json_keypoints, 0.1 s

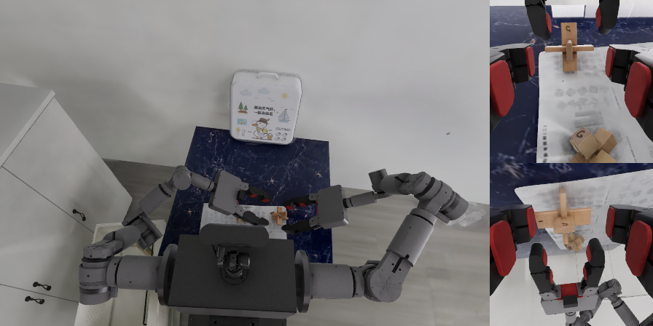R 352 -218 61, 0 77 -63, -99 9 10, 106. L 371 -116 81, -11 -82 -56, -99 16 -4, 106. Camera -156 -29 1333, 54 2 -84, 4 -100 1
{"right": {"points": [351.9, -310.6, 137.2, 414.6, -223.0, 54.9, 289.8, -212.1, 67.9]}, "left": {"points": [384.2, -17.6, 148.0, 308.9, -106.2, 78.4, 433.2, -126.6, 84.0]}}

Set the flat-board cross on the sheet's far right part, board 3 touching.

{"right": {"points": [351.9, -310.6, 137.0, 414.5, -222.9, 54.8, 289.8, -212.1, 67.8]}, "left": {"points": [385.9, -6.9, 165.0, 310.6, -95.5, 95.4, 434.8, -115.9, 100.9]}}
